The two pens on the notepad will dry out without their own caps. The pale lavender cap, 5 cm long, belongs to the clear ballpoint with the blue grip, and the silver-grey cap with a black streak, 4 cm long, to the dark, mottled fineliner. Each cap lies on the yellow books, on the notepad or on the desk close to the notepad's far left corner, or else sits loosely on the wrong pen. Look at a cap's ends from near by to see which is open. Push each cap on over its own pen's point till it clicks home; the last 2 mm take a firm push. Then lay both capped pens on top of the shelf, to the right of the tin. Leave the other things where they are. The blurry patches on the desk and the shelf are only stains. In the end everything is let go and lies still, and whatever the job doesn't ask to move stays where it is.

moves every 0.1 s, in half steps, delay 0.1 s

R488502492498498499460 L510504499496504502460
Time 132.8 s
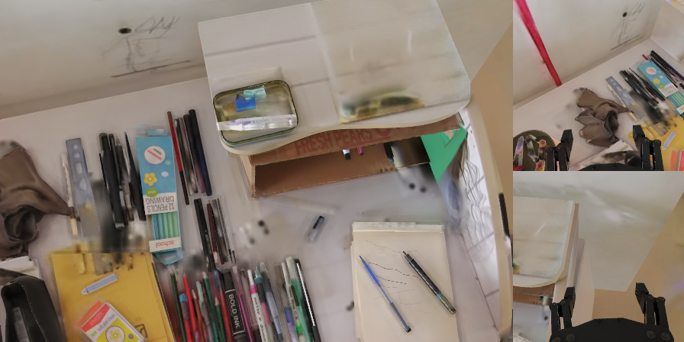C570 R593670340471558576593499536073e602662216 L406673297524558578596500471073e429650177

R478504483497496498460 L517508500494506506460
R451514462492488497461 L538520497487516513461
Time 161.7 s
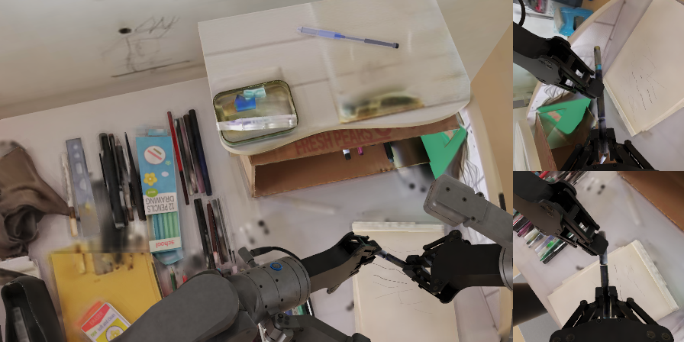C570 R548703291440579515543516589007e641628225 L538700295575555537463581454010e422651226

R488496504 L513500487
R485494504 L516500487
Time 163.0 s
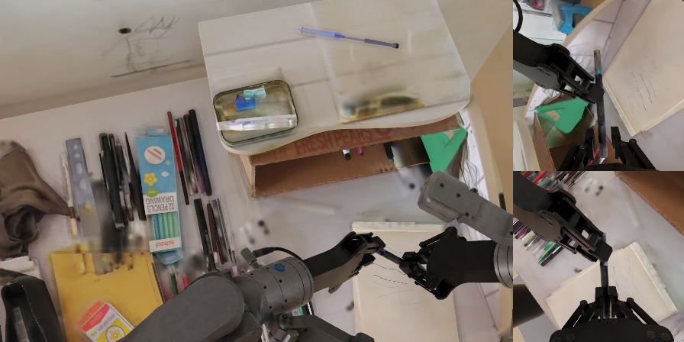C570 R548703292441579515544516588007e640630226 L539701295574556538463580454021e423652226

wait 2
L498496496
L494494494
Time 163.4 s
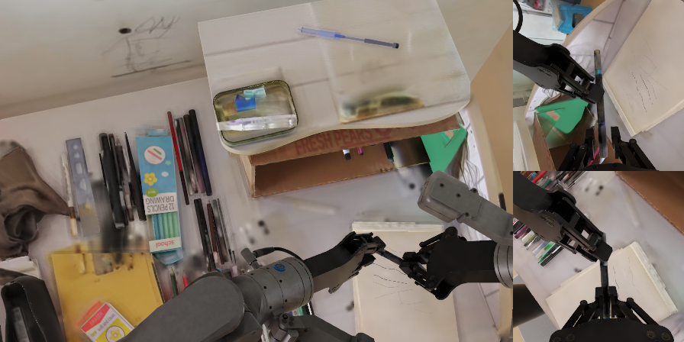C570 R548703292441579514544516588007e640630226 L539701295574556538463580454021e423652226

R498490506 L487488487
R495478514499502502495 L482482480
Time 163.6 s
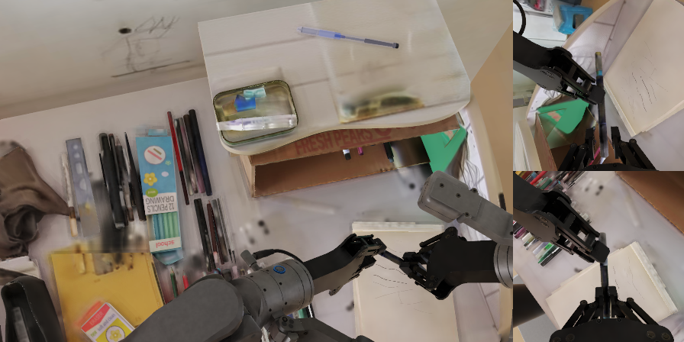C570 R548703292441580514544517588007e640630226 L538700294574556538463580454021e422651225

R484454538497502505495 L480478479
R475438555496504507495 L482478480
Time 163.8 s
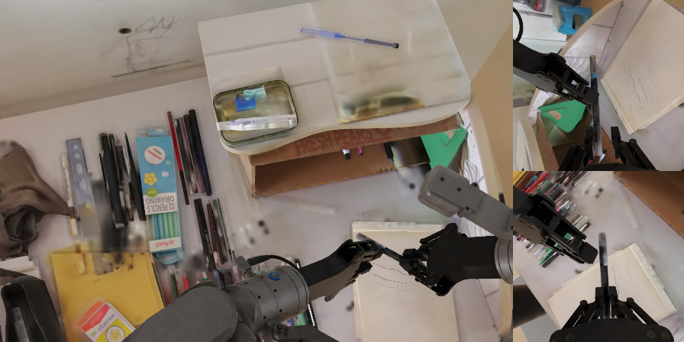C570 R547701293441579513544518588007e640630228 L537698292574556538462580454021e420650224

R469418583499504509495 L486484486
R464410594499502509495 L490490491
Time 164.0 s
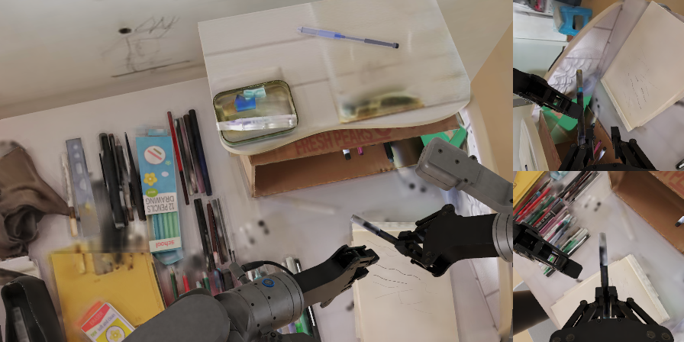C570 R544694298439578512545522587007e638632232 L535696290574556538462580454021e418649223

R468414609503494502495 L492496497
R472424614508484496495 L494498501
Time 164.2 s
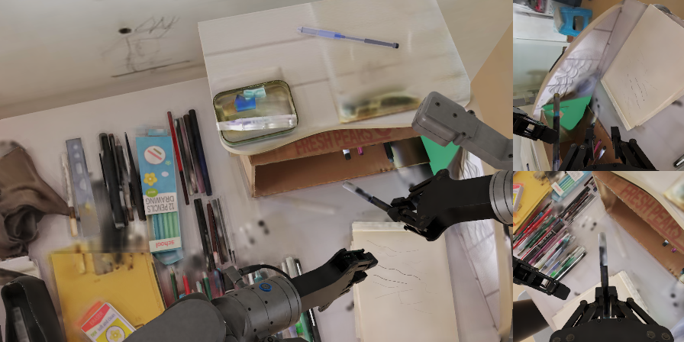C570 R542688305437577511545524586007e635634237 L535696289574556538462580454021e417648222

R484438627514474486495 L496498502
R490446633519466479495
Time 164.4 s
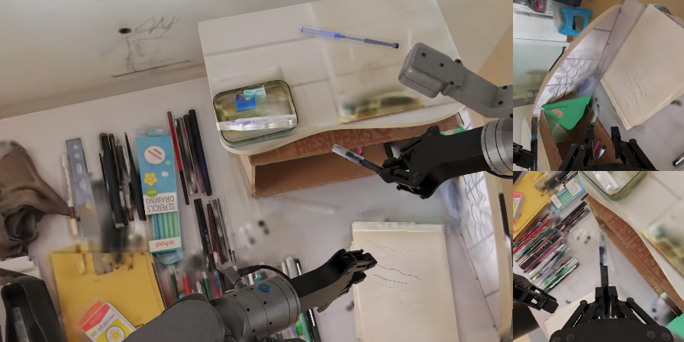C570 R539681315438578508540522589007e631633249 L535696289574556538462580454021e417648222

R494458631522464478495
R494468624522466478495
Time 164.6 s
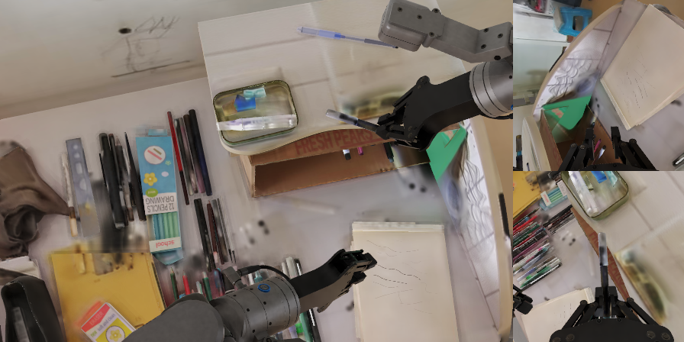C570 R538677327442582505529514595007e626627262 L534695289574556538462580454021e417648222

R497496594515476481495
R495514569509482487495
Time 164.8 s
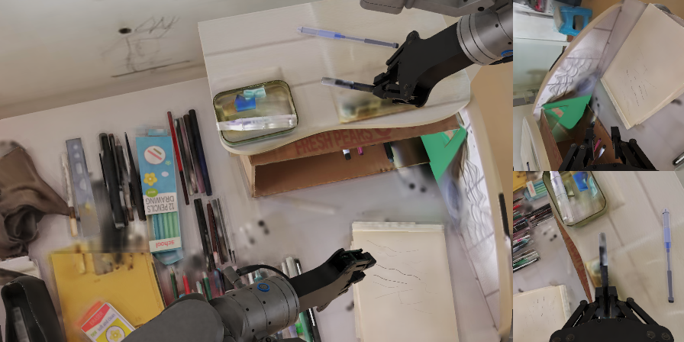C570 R537674342449586505515504599007e618619274 L534695289574556538463580454021e417648222

R497538537504490493495e468482526
R496546517e484494513
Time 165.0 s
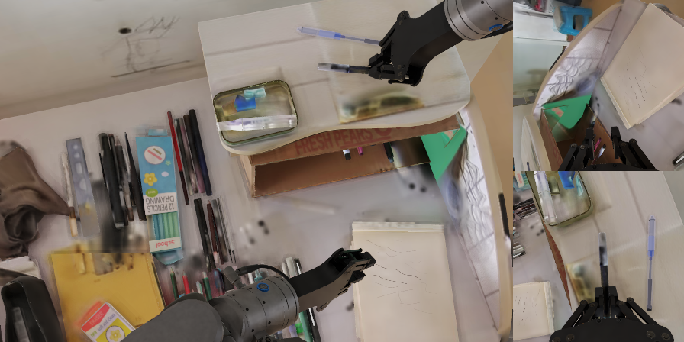C570 R536676347452588504510501600007e613617278 L534695289574556538463580454021e417648222

R503542507
R499530502
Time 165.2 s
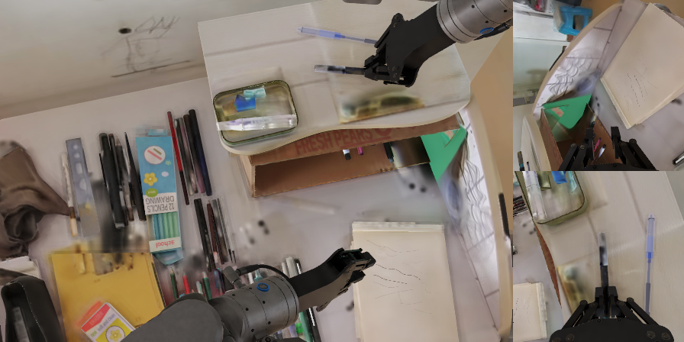C570 R536680349453588505509500600007e611617279 L534695289574556538463580454021e417648222

R498520499
R498512499
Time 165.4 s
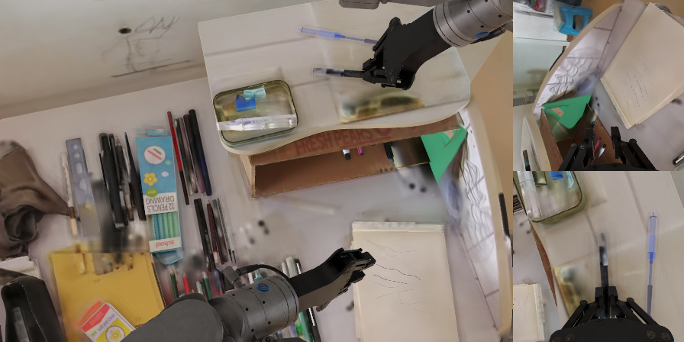C570 R536683349453588504509500600007e611617279 L534695289574556538463580454021e417648222

R500506500
Re501490503
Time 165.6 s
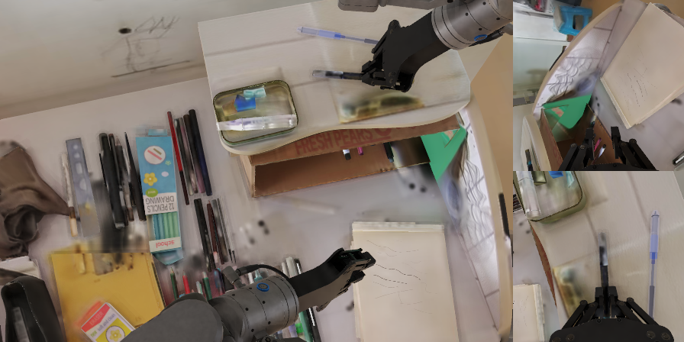C570 R536683349453588504509500600007e611618279 L534695289574556538463580454021e417648222

Re501490503
R505500503
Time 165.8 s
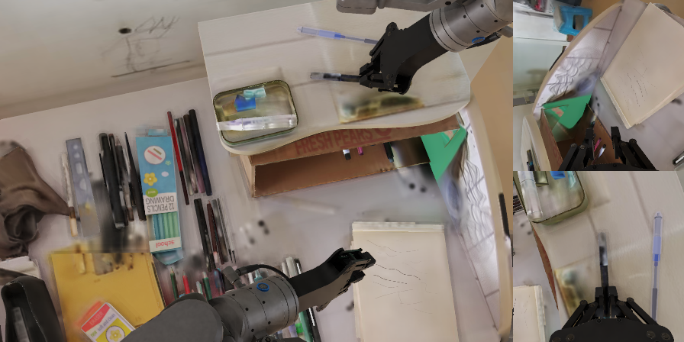C570 R535684348452588504509500600007e611617279 L534695289574556538463580454021e417648222

R502498504
hold
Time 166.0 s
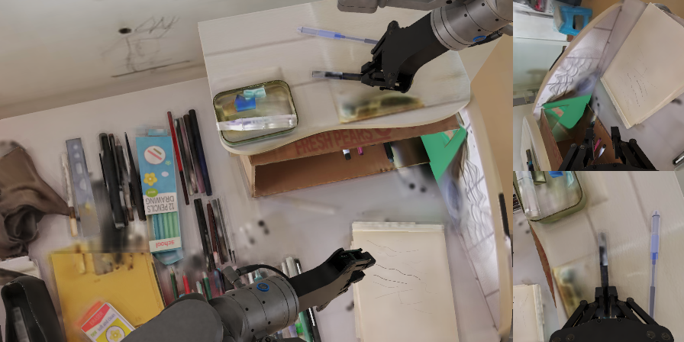C570 R536684349453588504509500600007e611617280 L534695289574556538463580454021e417648222

hold
R500500500500500500516
R500498500500500500516
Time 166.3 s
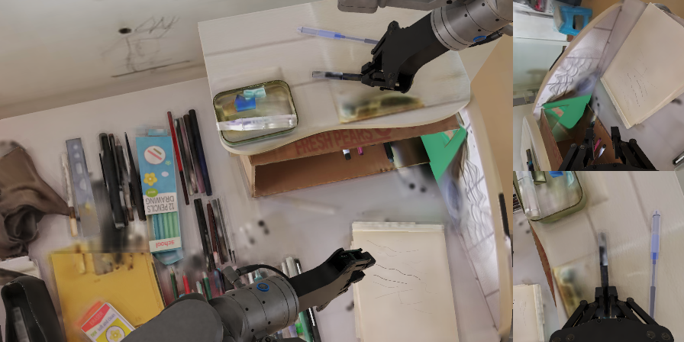C570 R536684349453588504509500600008e611617280 L534695289574556538463580454021e417648222

R500498500500500500512
R500496500
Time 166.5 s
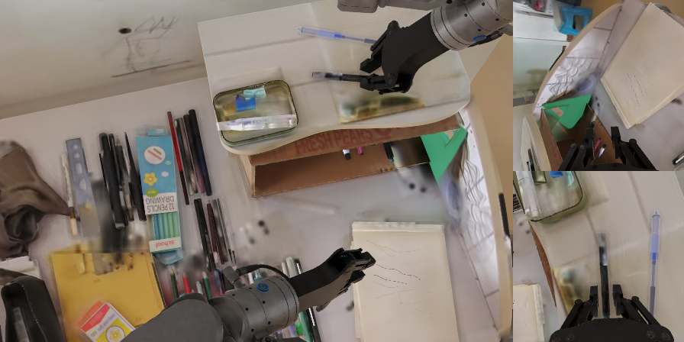C570 R536684349453588504509500600018e611617280 L534695289574556538463580454021e417648222

R500490500
R500482500e507478504
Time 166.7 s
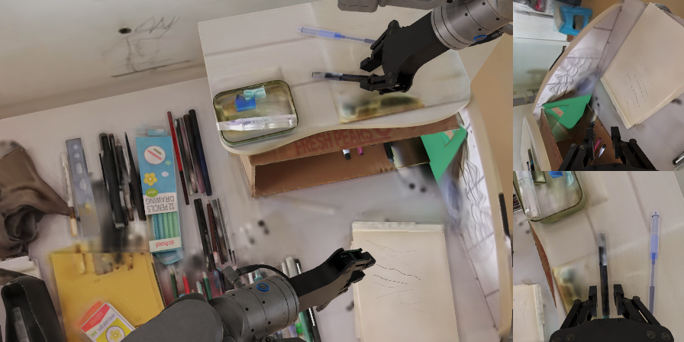C570 R536684349453588504509500600021e611616280 L534695289574556538463580454021e417648222

R503460499e511468505
R509442501
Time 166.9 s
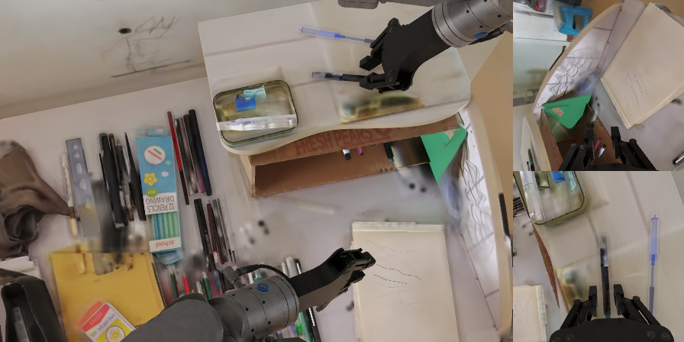C570 R536681349452588504509501600021e612614280 L534695289574556538463580454021e417648222

R509430501
R509430501
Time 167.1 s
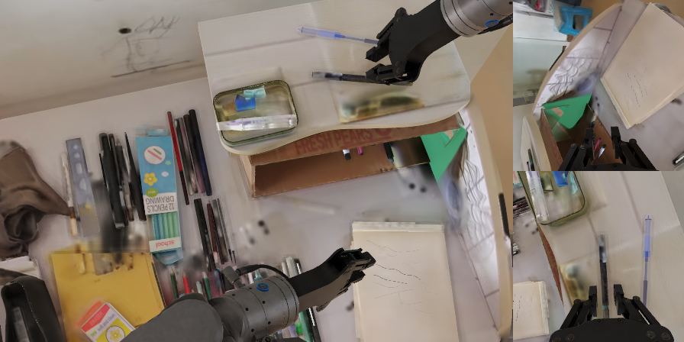C570 R537675349453588504509500600021e613611280 L534695289574556538463580454021e417648222

R508444503
R506460502
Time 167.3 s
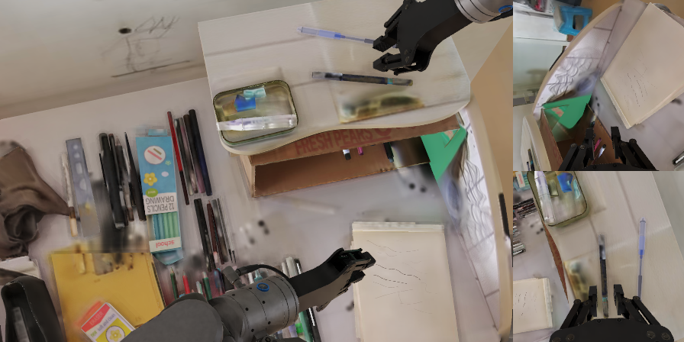C570 R538669349453588504509500600021e614608280 L534695289574556538463580454021e417648222

R503482499e506478502
R500492500e503482502
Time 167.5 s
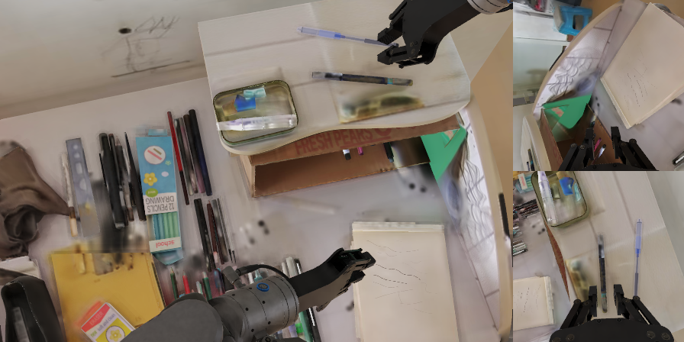C570 R538666349452588504509500600021e615606280 L534695289574556538463580454021e417648222

hold
hold
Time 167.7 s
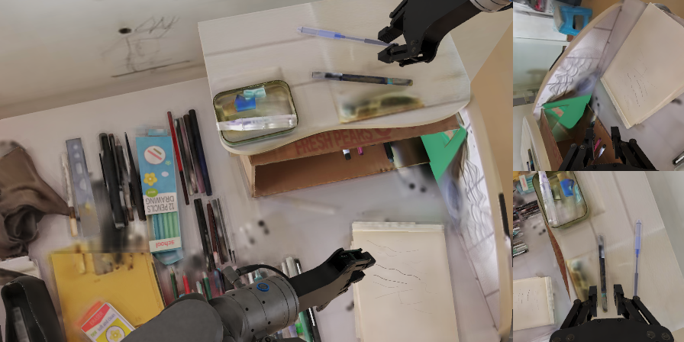C570 R538665349453588504509500600021e615605280 L534695289574556538463580454021e417648222

hold
hold
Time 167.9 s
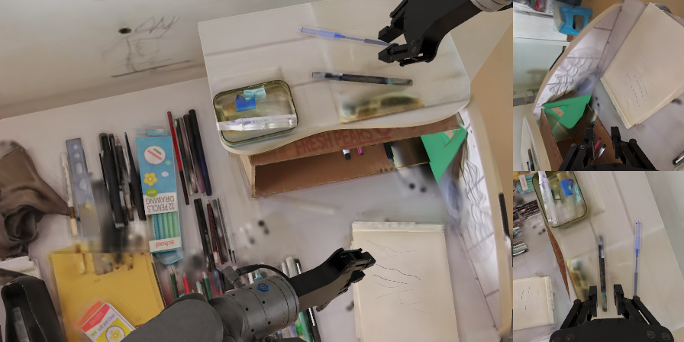C570 R538665349453588504509500600021e615605280 L534695289574556538463580454021e417648222

hold
hold
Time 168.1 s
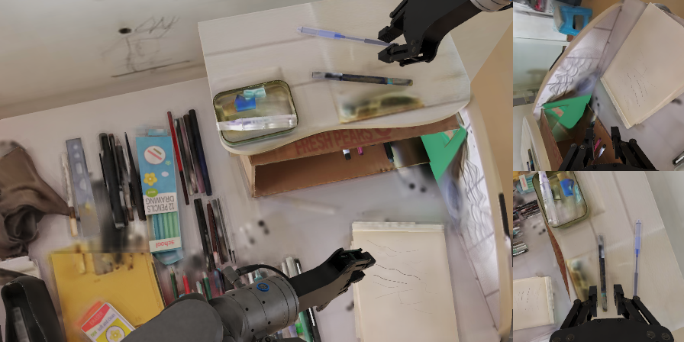C570 R538665349453588504509500600021e615605280 L534695289574556538463580454021e417648222

hold
hold
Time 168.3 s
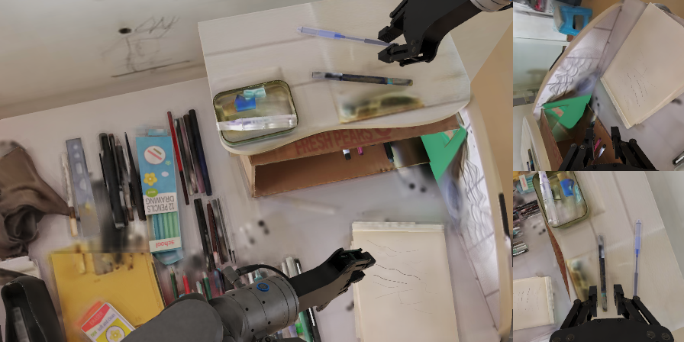C570 R538665349453588504509500600021e615605280 L534695289574556538463580454021e417648222

hold
hold
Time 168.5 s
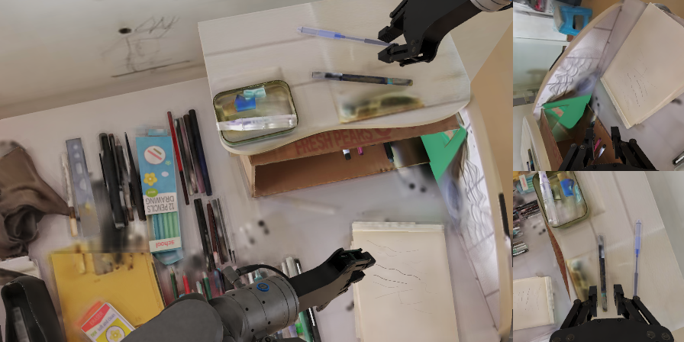C570 R538665349453588504509500600021e615605280 L534695289574556538463580454021e417648222

hold
hold
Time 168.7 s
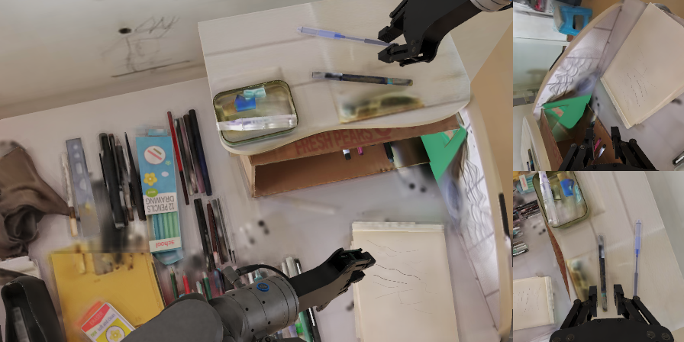C570 R538665349453588504509500600021e615605280 L534695289574556538463580454021e417648222

hold
hold
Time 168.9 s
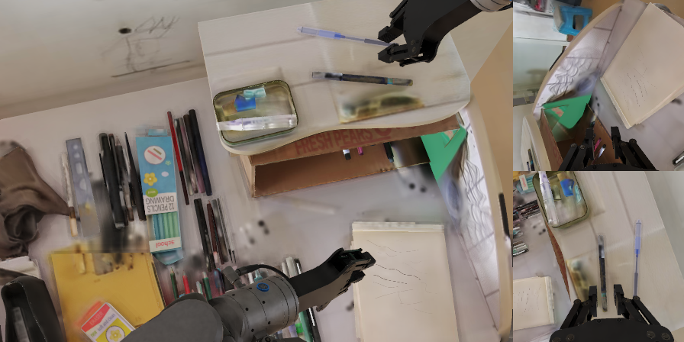C570 R538665349453588504509500600021e615605280 L534695289574556538463580454021e417648222

done
